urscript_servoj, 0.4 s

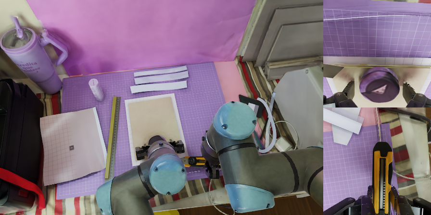R joints 93 -97 142 -136 -90 -80, 318 -156 60, 0 0 -100, -99 11 0, 31. L joints 20 -72 136 -164 -61 -71, 397 -15 20, 50 3 -87, -7 100 0, 81. Camera 149 2 779, 45 -5 -89, -10 -100 0
servoj([1.6159, -1.6994, 2.4790, -2.3655, -1.5695, -1.4039]) # right
rq_move(164) # right
servoj([0.3520, -1.2648, 2.3787, -2.8596, -1.0715, -1.2320]) # left
rq_move(18) # left

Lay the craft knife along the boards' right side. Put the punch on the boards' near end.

rq_move(254) # right
servoj([0.3522, -1.3003, 2.3731, -2.8187, -1.0717, -1.2325]) # left
rq_move(17) # left
